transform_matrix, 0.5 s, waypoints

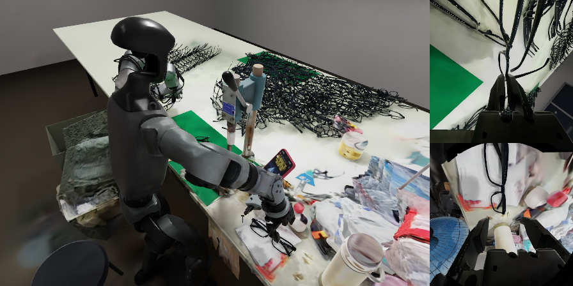R 181 -401 78, 21 -29 -93, 97 18 17, 59. L 295 391 68, 36 48 -80, 35 73 59, 4. Camera -157 -570 665, 43 62 -65, 82 -57 0
right matrix: -0.118 0.970 0.212 0.181 0.941 0.178 -0.289 -0.401 -0.318 0.166 -0.934 0.078; gripper: 0.059
left matrix: -0.867 0.348 0.357 0.295 0.491 0.726 0.483 0.391 -0.091 0.593 -0.800 0.068; gripper: 0.004

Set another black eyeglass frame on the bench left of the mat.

right matrix: -0.117 0.970 0.214 0.181 0.941 0.178 -0.289 -0.401 -0.318 0.168 -0.933 0.079; gripper: 0.060
left matrix: -0.866 0.349 0.358 0.295 0.491 0.724 0.483 0.393 -0.091 0.595 -0.799 0.045; gripper: 0.000
